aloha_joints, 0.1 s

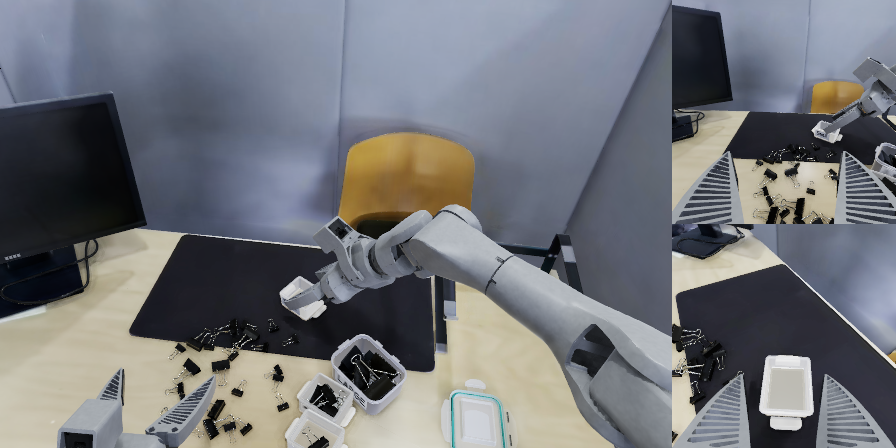R joints -18 -21 -73 -70 52 -47 20, 664 105 64, 33 56 -76, 86 -51 0, 88. L joints 159 19 -15 -167 -26 22 17, 366 260 187, 93 1 -36, 2 -100 2, 119. Camera 20 12 800, 76 5 -65, 9 -100 3
[2.774, 0.324, -0.261, -2.913, -0.462, 0.386, 0.296, 0.99, -0.316, -0.361, -1.278, -1.226, 0.900, -0.825, 0.346, 0.73]

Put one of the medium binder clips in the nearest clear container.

[2.774, 0.324, -0.261, -2.913, -0.462, 0.386, 0.296, 0.99, -0.268, -0.433, -1.230, -1.356, 0.957, -0.938, 0.324, 0.75]
